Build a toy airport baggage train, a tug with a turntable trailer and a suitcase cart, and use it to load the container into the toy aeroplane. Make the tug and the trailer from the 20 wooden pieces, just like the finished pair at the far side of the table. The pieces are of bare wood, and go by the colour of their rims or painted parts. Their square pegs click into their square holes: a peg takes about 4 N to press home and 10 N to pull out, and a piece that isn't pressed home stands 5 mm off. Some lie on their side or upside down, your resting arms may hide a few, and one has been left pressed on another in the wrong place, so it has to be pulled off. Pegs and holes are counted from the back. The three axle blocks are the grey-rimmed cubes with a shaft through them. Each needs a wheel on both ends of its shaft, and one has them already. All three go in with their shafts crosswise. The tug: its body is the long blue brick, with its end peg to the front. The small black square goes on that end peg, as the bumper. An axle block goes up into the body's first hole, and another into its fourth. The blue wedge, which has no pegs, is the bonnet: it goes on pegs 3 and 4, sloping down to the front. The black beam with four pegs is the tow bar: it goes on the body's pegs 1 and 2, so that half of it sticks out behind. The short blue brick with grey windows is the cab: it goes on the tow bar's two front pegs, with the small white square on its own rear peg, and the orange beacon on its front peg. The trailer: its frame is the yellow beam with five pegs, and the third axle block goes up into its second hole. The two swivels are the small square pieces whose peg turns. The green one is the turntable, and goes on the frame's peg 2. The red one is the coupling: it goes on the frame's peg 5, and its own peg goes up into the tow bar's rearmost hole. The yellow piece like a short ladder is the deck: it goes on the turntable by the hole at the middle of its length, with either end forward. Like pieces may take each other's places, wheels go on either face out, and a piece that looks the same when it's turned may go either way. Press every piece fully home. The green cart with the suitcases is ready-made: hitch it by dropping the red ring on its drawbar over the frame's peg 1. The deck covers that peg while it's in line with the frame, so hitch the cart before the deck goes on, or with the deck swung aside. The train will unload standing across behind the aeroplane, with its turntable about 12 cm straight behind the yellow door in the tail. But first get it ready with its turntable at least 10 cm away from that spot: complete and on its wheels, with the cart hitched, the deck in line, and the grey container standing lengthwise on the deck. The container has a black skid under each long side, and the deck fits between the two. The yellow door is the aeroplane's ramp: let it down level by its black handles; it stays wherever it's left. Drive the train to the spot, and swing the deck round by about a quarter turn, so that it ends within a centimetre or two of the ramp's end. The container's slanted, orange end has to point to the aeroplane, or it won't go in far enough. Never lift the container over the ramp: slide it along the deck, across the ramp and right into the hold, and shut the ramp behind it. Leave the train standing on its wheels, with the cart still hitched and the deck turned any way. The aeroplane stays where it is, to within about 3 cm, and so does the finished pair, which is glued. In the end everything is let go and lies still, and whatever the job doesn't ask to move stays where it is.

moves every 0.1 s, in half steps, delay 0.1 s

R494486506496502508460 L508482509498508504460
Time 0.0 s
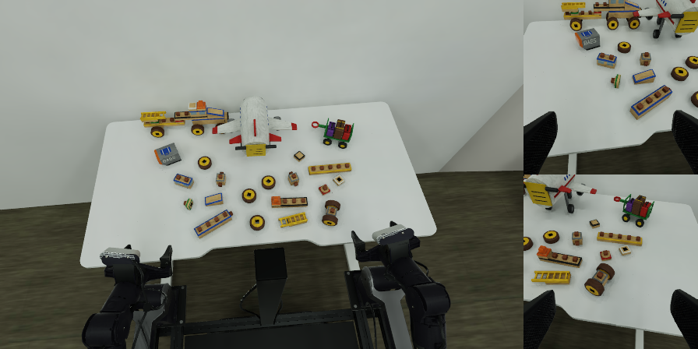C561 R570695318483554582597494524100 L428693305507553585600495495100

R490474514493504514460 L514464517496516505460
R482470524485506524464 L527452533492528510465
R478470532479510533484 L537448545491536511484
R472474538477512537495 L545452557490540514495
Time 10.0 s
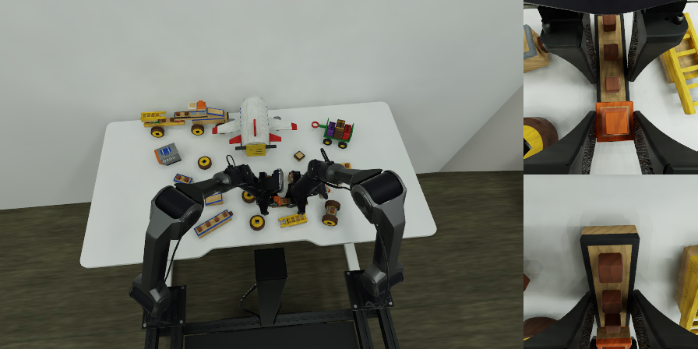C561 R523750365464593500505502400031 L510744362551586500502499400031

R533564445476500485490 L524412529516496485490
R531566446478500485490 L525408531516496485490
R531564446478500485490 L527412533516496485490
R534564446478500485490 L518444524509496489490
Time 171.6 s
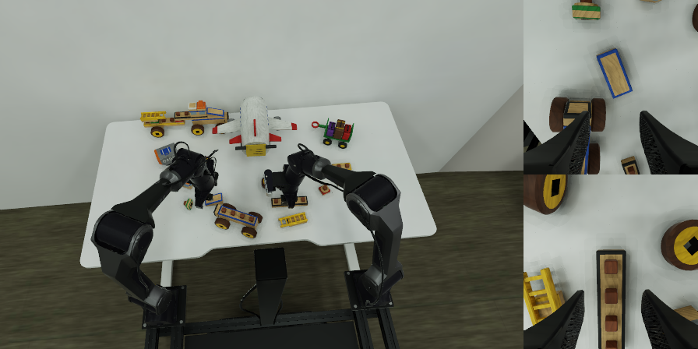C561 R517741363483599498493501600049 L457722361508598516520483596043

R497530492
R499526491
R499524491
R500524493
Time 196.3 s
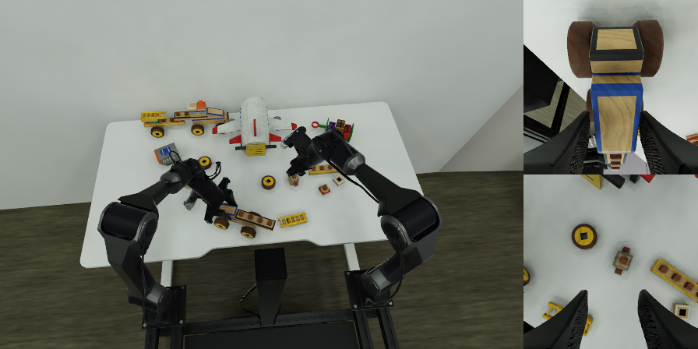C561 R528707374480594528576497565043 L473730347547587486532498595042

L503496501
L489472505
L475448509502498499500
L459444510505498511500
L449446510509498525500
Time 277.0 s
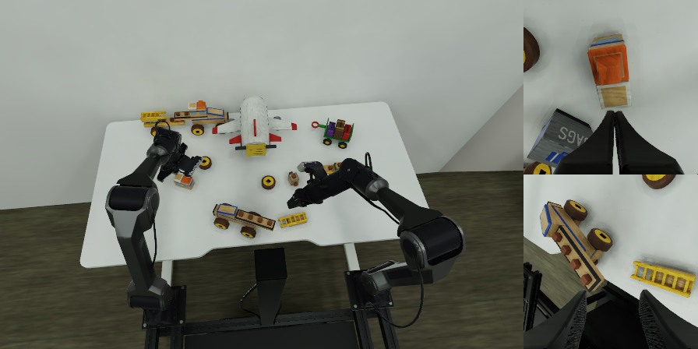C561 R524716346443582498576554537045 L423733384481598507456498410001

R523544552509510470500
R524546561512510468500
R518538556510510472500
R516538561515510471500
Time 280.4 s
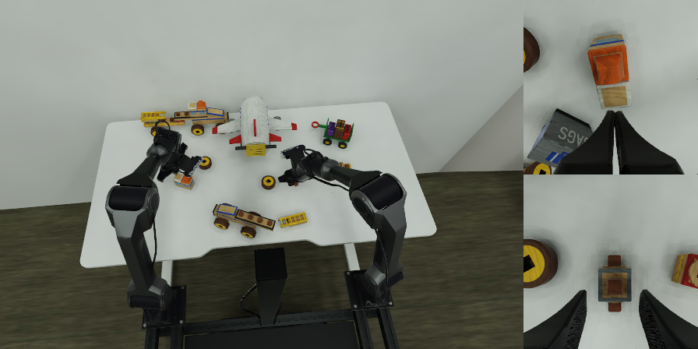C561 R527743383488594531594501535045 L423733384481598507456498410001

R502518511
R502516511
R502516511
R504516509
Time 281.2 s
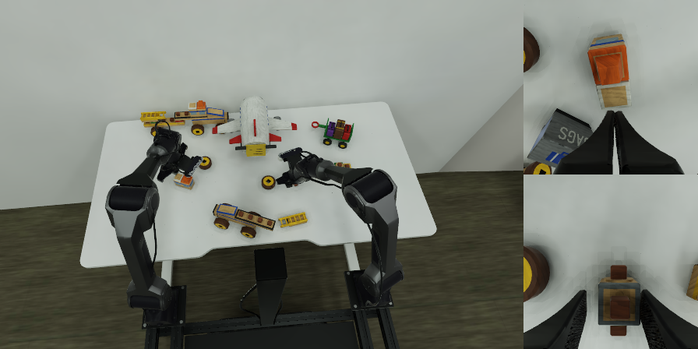C561 R526749385487594531593501536045 L423733384481598507456498410001

R508502504
R508500504
R508500504
R508500504500502500460
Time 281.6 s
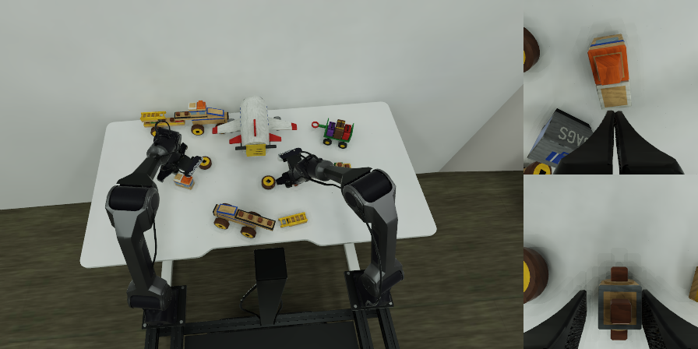C561 R526750385487594531593501536045 L423733384481598507456498410001

R507500503500502500460
R504500502500502500470
R503500501500502500470
R500500500500500500470
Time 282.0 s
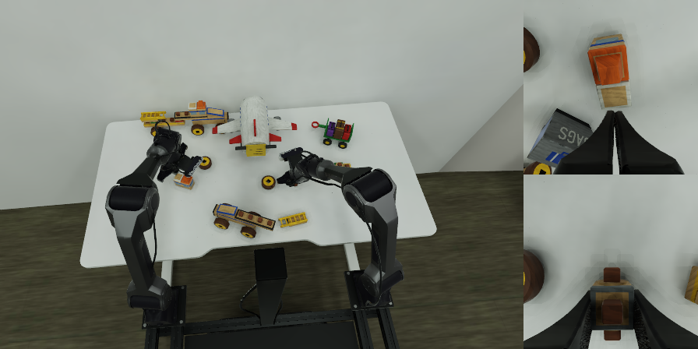C561 R527750386488594531594501535031 L423733384481598507456498410001

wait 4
R503476493
R506454487500496500490
R516460466500486500490
R523478451499480498490
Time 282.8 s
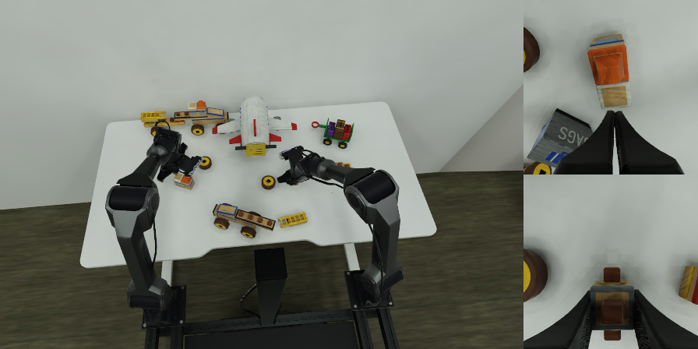C561 R527745385487594532593500537031 L423733384481598507456498410001

R526498445497480499490
R515502461497488499490
R508506473498492501490
R507510478501494502490
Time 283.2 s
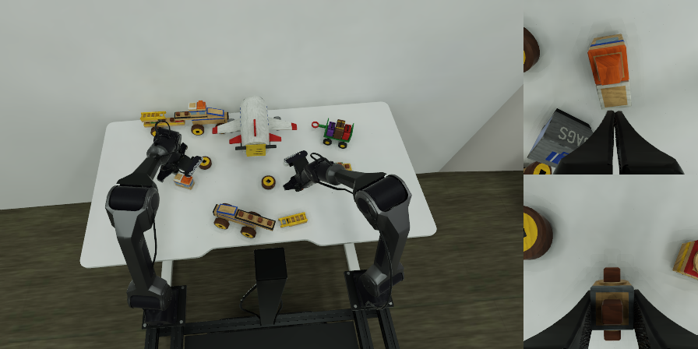C561 R531745378485594529589500545031 L423733384481598507456498410001

R509512477501492502490
R508510480500494500490
R504508488
R501510494
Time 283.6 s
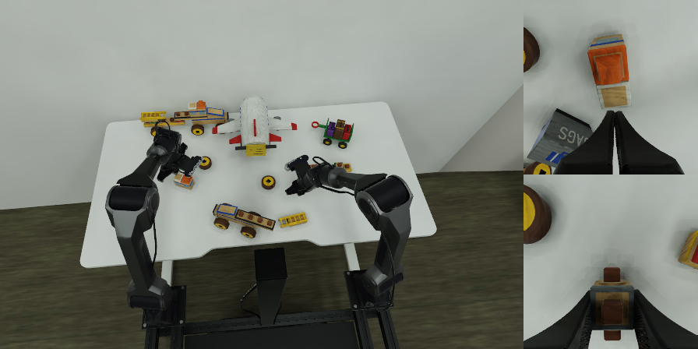C561 R532747376484594529588500548031 L423733384481598507456498410001

R501514494
R503518493
R503520491
R503514491
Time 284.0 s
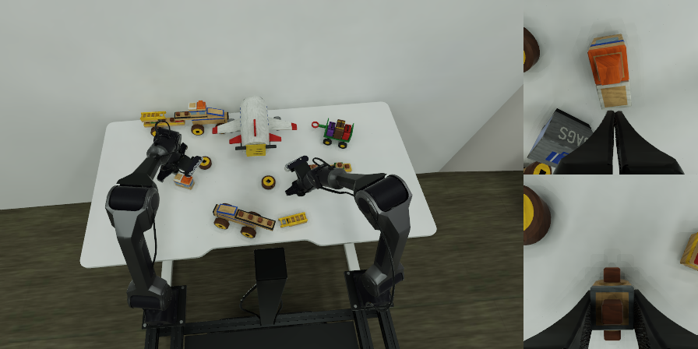C561 R532748376483594530588500548031 L423733384481598507456498410001

R502510492
R502506492
R502506492
R502506492
R502506492
R503506493
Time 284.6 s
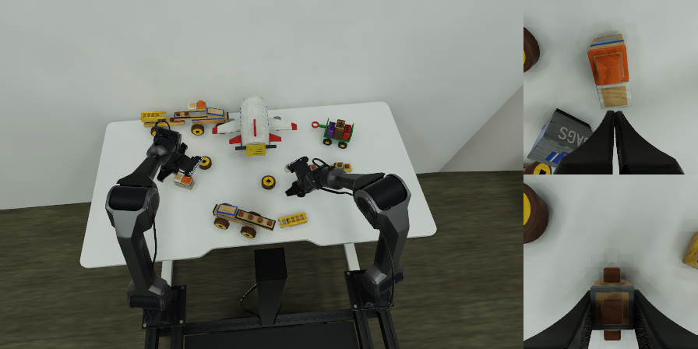C561 R532749376483594530588500548031 L423733384481598507456498410001

R501504494
R501502497
R501502497
R501502497
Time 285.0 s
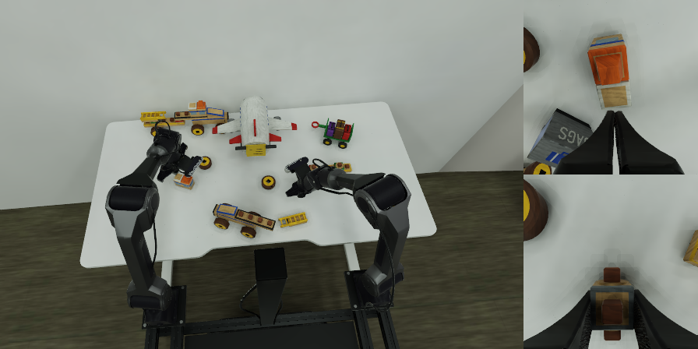C561 R532750376483594529587500549031 L423733384481598507456498410001

R501502497
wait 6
R501502497500500500514
R500500500500500500513
R503472491500500500511
R504440488
R501418494492500496500
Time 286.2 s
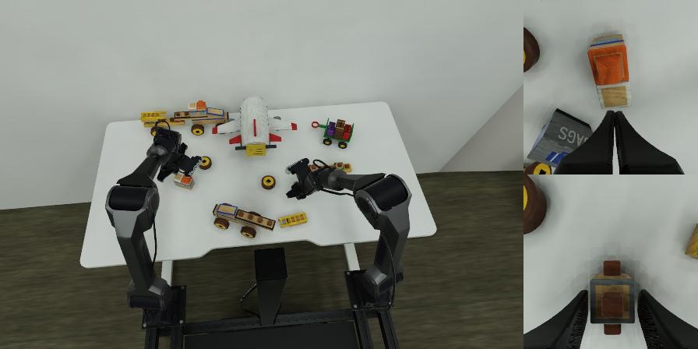C561 R533749374484595528588500548043 L423733384481598507456498410001

R495412503483500489500
R492434510471500485506
R494458509463500481506
R494486506467498483500
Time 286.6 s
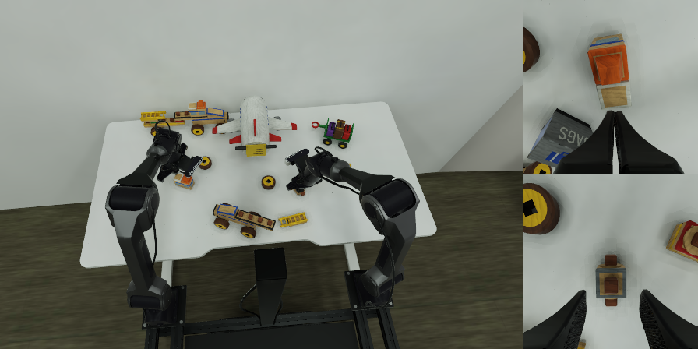C561 R533738374490598517588501548047 L423733384481598507456498410001

R498504501471498485500
R498508501478498488500
R498502504486498493500
R499494506492500496500
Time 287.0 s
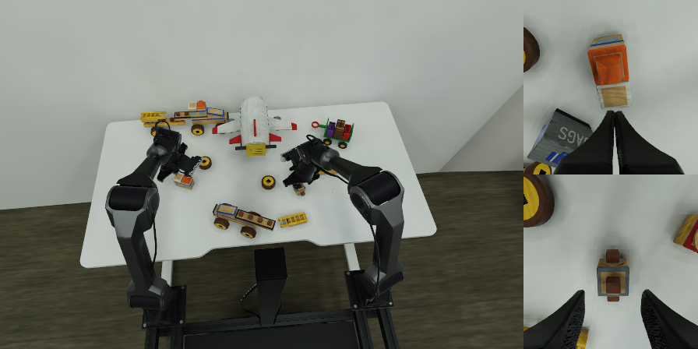C561 R533740374498600501588501548048 L423733384481598507456498410001

R498490508
R497488509
R497488509
R498488508
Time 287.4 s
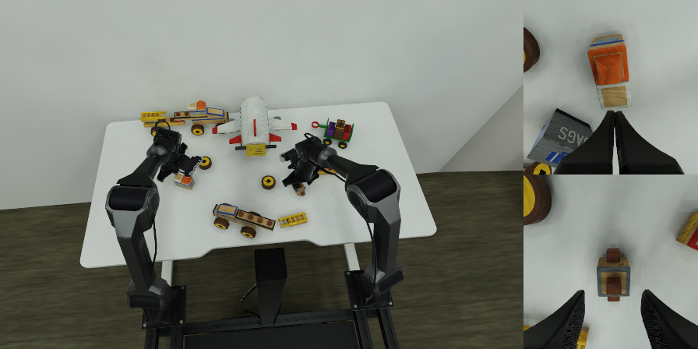C561 R533740374500600498588502548048 L423733384481598507456498410001

R498490508
R499492506
R501494504
hold
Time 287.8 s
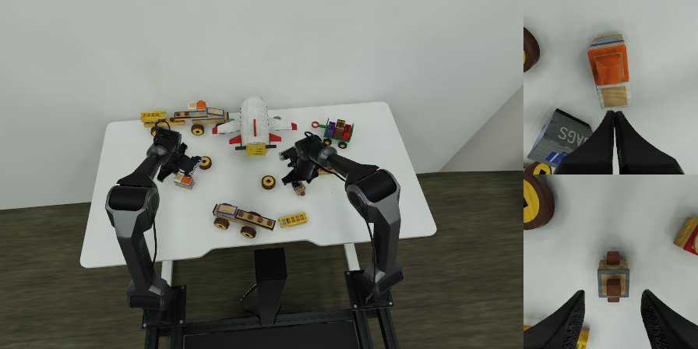C561 R532739375499600498588502548048 L423733384481598507456498410001

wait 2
R499516503
R498530504
R498538504
R499534503503500501500
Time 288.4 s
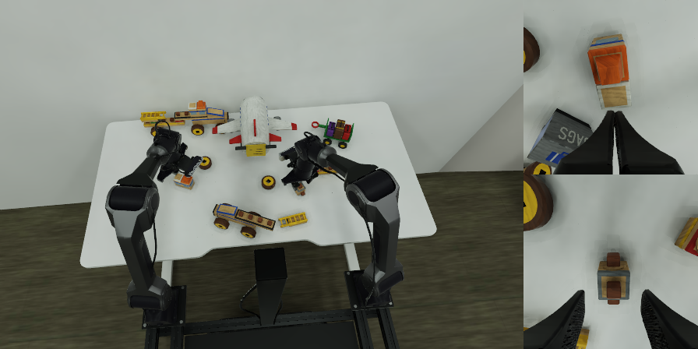C561 R532741375499600498588502548048 L423733384481598507456498410001

R502532499
R502530499
R502530499
R502528499
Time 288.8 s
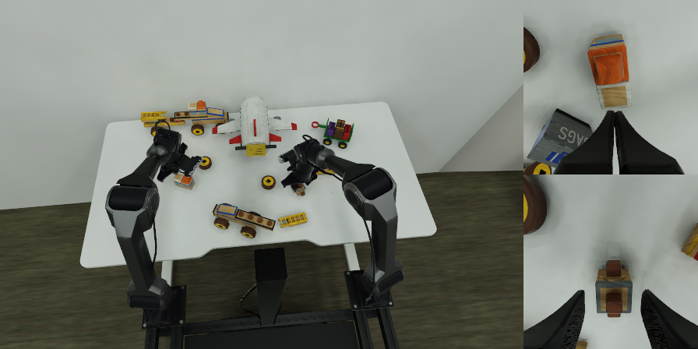C561 R532745375499600499588501548048 L423733384481598507456498410001

R503528498
R503528498
R503524498
R503518498
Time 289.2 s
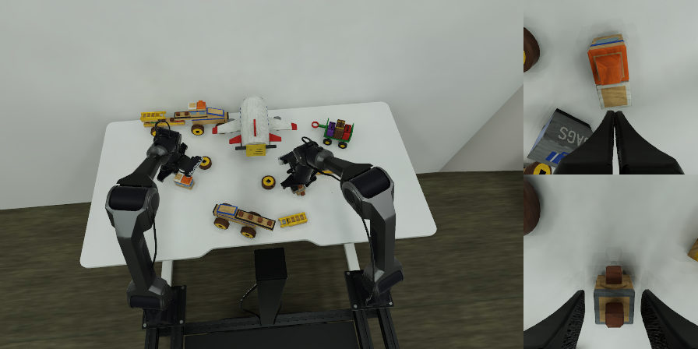C561 R532748375499600499588501548048 L423733384481598507456498410001

R502512496
R502510496
R502510496
R502510496499500498460
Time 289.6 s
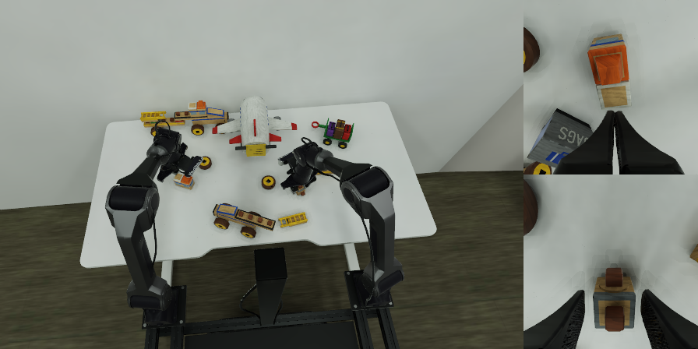C561 R532748375499600499588501548048 L423733384481598507456498410001

R503508498499500498460
R502506499500500500467
R502504499500500500470
R502504499500500500470
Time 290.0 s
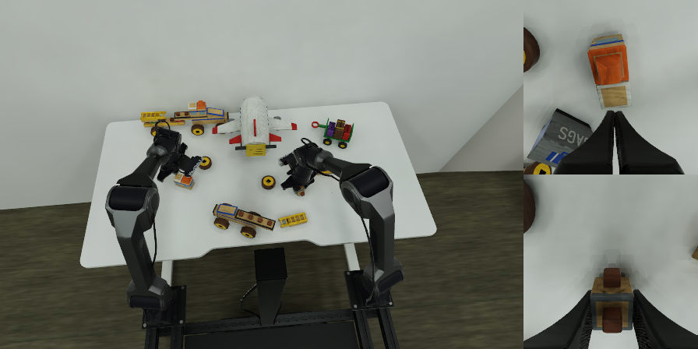C561 R532749375499600499588501548031 L423733384481598507456498410001

R502504499500500500470
R502504499
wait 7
R502468499 L502474496504492502500
R502432499501500502490 L504446492509486506500
R513392501505504504490 L537428490512490507540
R522360507512508507490 L572422489513498508540
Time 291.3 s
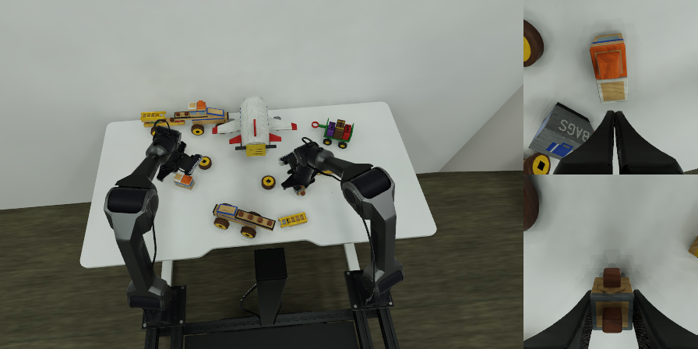C561 R532745375499600499588501548031 L423728384480598508460499408008

R537374519518512509490 L589450489509512506540
R550400525518516509490 L592478490505518504534
R558422529518520509490 L587496493502522503520
R547446520512514507490 L560502494499518503507
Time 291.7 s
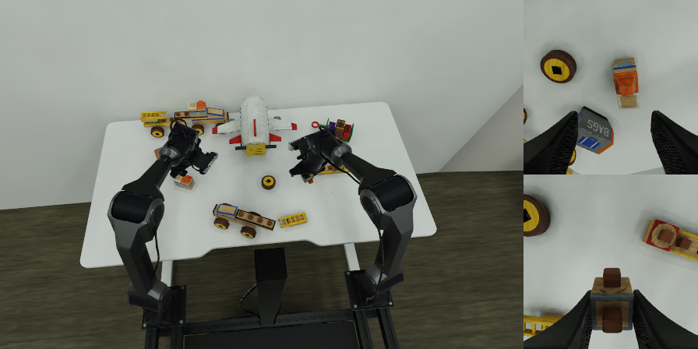C561 R538728378495600508591501541031 L438720382479597515453503412065

R549450516513516506490 L562496492502516503500
R556448516516518506490 L567492489505516504500
R566442521519522507490 L580488488507518503500
R553452518516516506490 L561490491504512502500
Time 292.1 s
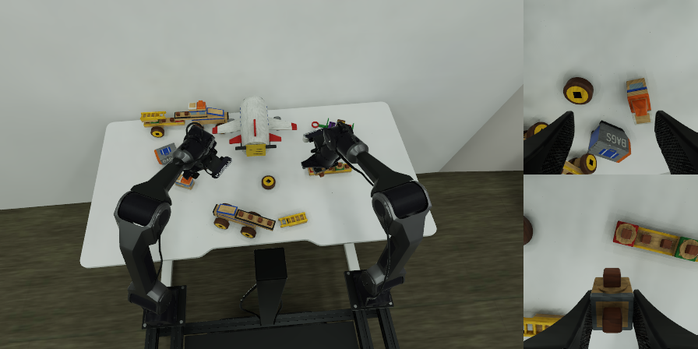C561 R549720381493598516595501530031 L451719380480596519443504418069

R543474515512514504490 L558480490508510502500
R538494511509512503490 L562470488514508503500
R541502511509512503490 L574464485518508502500
R531498511508510502490 L557470489514506500500
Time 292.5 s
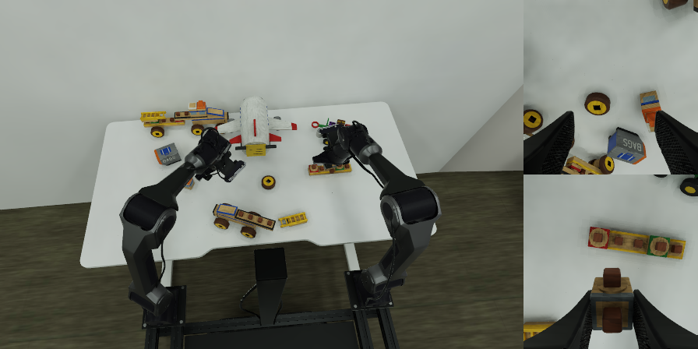C561 R556720383494598520597501524031 L461717379481595524438507421069

R515490509507504503490 L558474493513508501500
R502484506506502501490 L567476496516512502500
R501482504 L579476496518514502500
R498482504 L563484497514512503500
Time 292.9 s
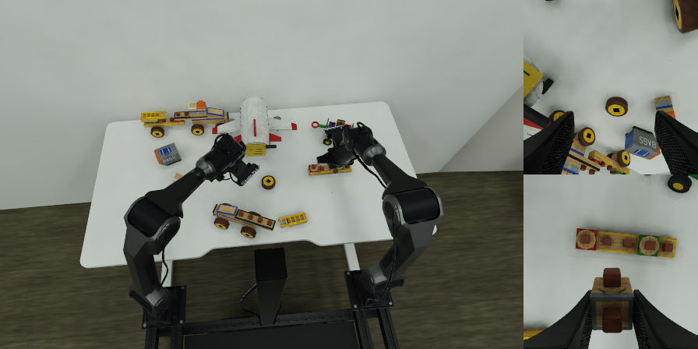C561 R559721383494597522598501520031 L473712376483592534433514427069

R498482504 L563504501511516505500
R499486503 L568522505507520507500
R499490503 L581534506507526510500
R499494503 L564526506506520508500
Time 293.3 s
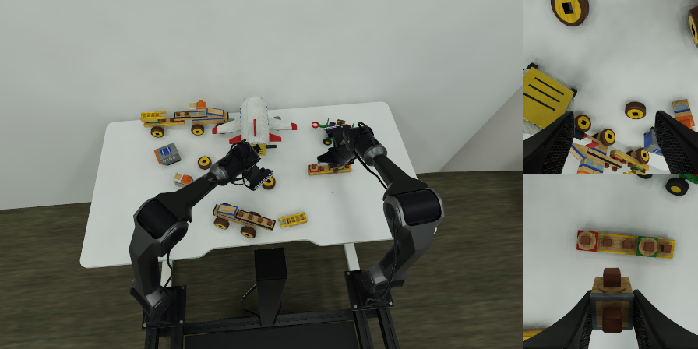C561 R559719383494597523598501520031 L484713376483591539426514435069

R499496503 L560532508506524508500
R499496503 L563542509504526509500
L573552509503532512500
L574564506502534513500
